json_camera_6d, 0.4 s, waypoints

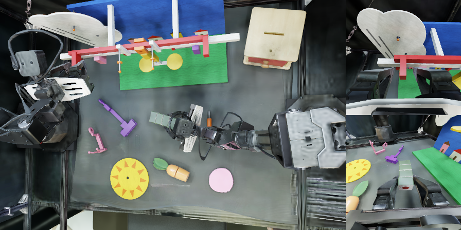R -14 23 838, -79 -24 56, 27 -96 -3, 38. L -248 -128 633, 11 -75 66, 97 -6 -23, 33. Camera 875, -23 -5 -97
{"right": {"position": [-0.014, 0.023, 0.838], "rotation": [-0.546, -0.127, -0.828, 0.267, -0.963, -0.028], "gripper": 0.038}, "left": {"position": [-0.248, -0.128, 0.633], "rotation": [-0.215, -0.662, -0.718, 0.971, -0.062, -0.233], "gripper": 0.033}}

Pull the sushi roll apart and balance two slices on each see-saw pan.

{"right": {"position": [-0.031, 0.008, 0.709], "rotation": [-0.513, -0.192, -0.836, 0.418, -0.907, -0.048], "gripper": 0.000}, "left": {"position": [-0.249, -0.079, 0.606], "rotation": [-0.141, -0.683, -0.717, 0.951, 0.109, -0.290], "gripper": 0.034}}
